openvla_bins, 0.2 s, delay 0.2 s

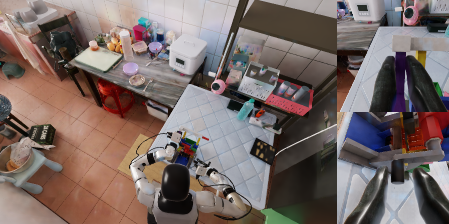R 185 326 1132, -58 -38 72, 37 -91 -18, 28. L 71 130 1106, 42 -62 66, 90 38 -21, 12. Camera 1199, 2 -57 -82

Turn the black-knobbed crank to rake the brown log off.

129 128 128 127 128 129 47 128 128 128 128 128 128 11
